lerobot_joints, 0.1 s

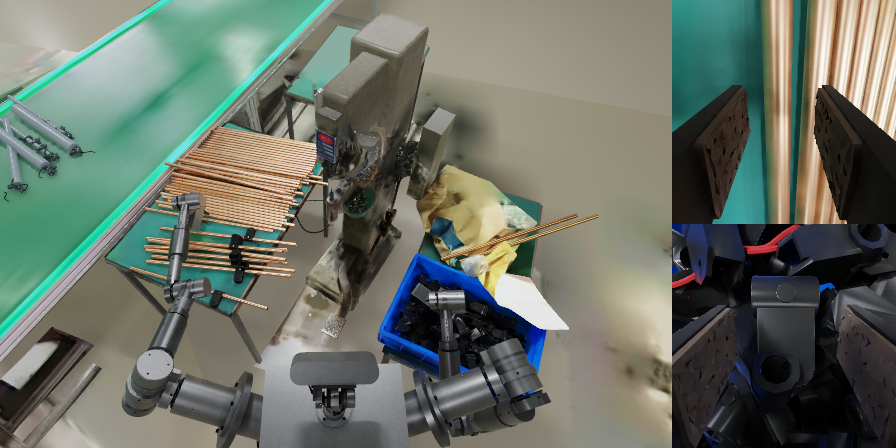R joints 98 -116 -81 -123 -22 104 38, 362 -378 94, 34 -29 -89, -67 -75 -1, 45. L joints 22 87 -130 -23 7 63 -72, 797 541 39, 43 -2 -90, 88 -20 43, 30. Camera -183 10 1389, 57 -2 -82, -2 -100 1
{"right_j1.pos": 98.1, "right_j2.pos": -116.3, "right_j3.pos": -81.1, "right_j4.pos": -122.9, "right_j5.pos": -22.5, "right_j6.pos": 104.0, "right_j7.pos": 37.6, "right_grip.pos": 58, "left_j1.pos": 21.7, "left_j2.pos": 87.4, "left_j3.pos": -129.5, "left_j4.pos": -22.6, "left_j5.pos": 7.1, "left_j6.pos": 63.5, "left_j7.pos": -72.5, "left_grip.pos": 39}

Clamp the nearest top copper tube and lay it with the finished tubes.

{"right_j1.pos": 97.6, "right_j2.pos": -115.4, "right_j3.pos": -82.1, "right_j4.pos": -122.1, "right_j5.pos": -22.0, "right_j6.pos": 103.4, "right_j7.pos": 38.8, "right_grip.pos": 54, "left_j1.pos": 20.7, "left_j2.pos": 86.4, "left_j3.pos": -129.7, "left_j4.pos": -19.1, "left_j5.pos": 7.2, "left_j6.pos": 61.4, "left_j7.pos": -72.2, "left_grip.pos": 32}
